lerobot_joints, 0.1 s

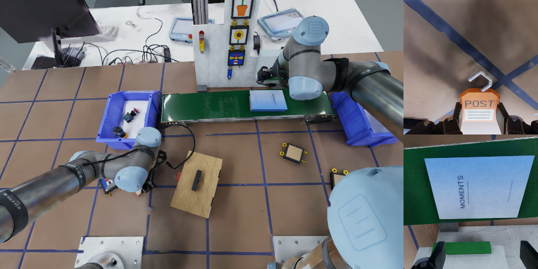R joints 86 -68 93 -134 -89 -181, 702 -290 189, 31 -1 -95, 5 100 0, 86. L joints -98 -103 -129 -62 108 34, 311 280 24, -35 36 -86, -71 -70 -1, 43. Camera 183 -26 814, 41 5 -91, -1 -100 -6
{"right_j1.pos": 86.1, "right_j2.pos": -68.0, "right_j3.pos": 93.2, "right_j4.pos": -133.8, "right_j5.pos": -89.4, "right_j6.pos": -181.3, "right_grip.pos": 98, "left_j1.pos": -98.0, "left_j2.pos": -103.3, "left_j3.pos": -129.1, "left_j4.pos": -61.6, "left_j5.pos": 108.5, "left_j6.pos": 34.3, "left_grip.pos": 49}

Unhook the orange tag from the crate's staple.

{"right_j1.pos": 86.1, "right_j2.pos": -68.0, "right_j3.pos": 93.2, "right_j4.pos": -133.8, "right_j5.pos": -89.4, "right_j6.pos": -181.3, "right_grip.pos": 99, "left_j1.pos": -98.1, "left_j2.pos": -104.3, "left_j3.pos": -129.4, "left_j4.pos": -60.6, "left_j5.pos": 108.6, "left_j6.pos": 34.1, "left_grip.pos": 36}
